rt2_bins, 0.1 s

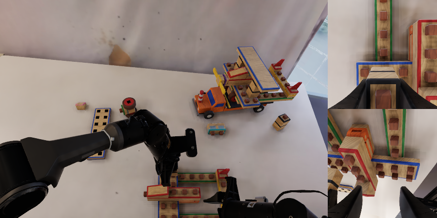R 149 -133 127, 16 58 -80, -98 1 -20, 39. L 269 -25 112, 5 -26 -97, -99 -13 -1, 31. Camera 2 -36 733, 60 8 -79, 13 -99 0

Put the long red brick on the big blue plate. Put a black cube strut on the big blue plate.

0 128 128 128 128 128 128 156 128 128 128 128 128 128 255
